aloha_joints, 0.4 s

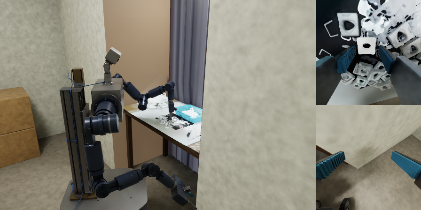R joints 95 -80 64 93 -14 -54 -144, 538 -429 -113, 71 -4 -70, -5 -100 0, 92. L joints -128 -74 112 -89 -29 118 -19, 546 470 16, 1 -1 -100, -9 -100 0, 44. Torso joints 454. Base. Camera 235 -1468 851, 9 93 -34, 99 -10 0
[-2.229, -1.298, 1.961, -1.561, -0.513, 2.061, -0.336, 0.48, 1.657, -1.395, 1.123, 1.629, -0.240, -0.948, -2.509, 1.00, 0.454, 0.000, 0.000, 0.000]

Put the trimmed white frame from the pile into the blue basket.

[-2.229, -1.298, 1.961, -1.562, -0.514, 2.059, -0.336, 0.00, 1.657, -1.395, 1.123, 1.629, -0.240, -0.948, -2.509, 1.00, 0.454, 0.000, 0.000, 0.000]
